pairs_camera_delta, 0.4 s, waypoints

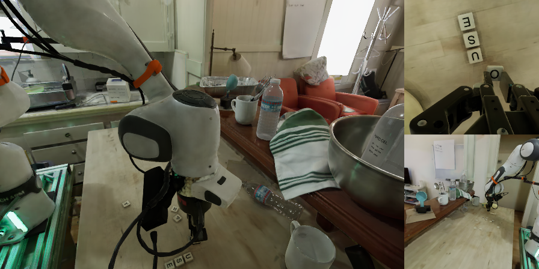R -16 243 473, 0 88 47, -20 -46 86, 17. Camera 477, 3 -89 -46

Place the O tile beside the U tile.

position x=+9 y=+28 z=+0 rotation rx=-0.3 ry=-13.1 rz=-5.3 grip=-17
